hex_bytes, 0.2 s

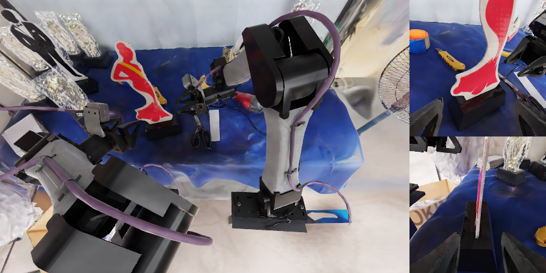R -103 437 367, -95 21 -22, -23 -1 97, 40. L -242 381 264, 36 32 88, 93 -19 -32, 69. Camera 552, -3 87 49, 100 4 0

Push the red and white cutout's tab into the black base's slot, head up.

7FB7FD8047F47F58168C980080080080080080037B
